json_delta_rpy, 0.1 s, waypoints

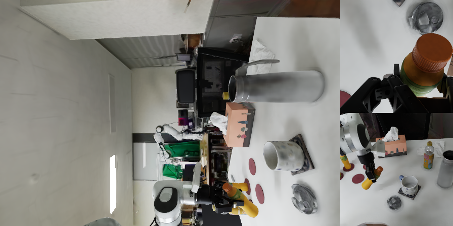R 445 29 169, -13 -12 -98, -96 -24 16, 47. Camera 102 -614 386, 81 58 7, 5 6 -100

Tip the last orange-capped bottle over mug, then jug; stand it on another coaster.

{"arm": {"position": {"x": 10.2, "y": -23.6, "z": 9.3}, "rotation": {"roll": 12.6, "pitch": 5.3, "yaw": 0.0}, "grip": 0.09}}
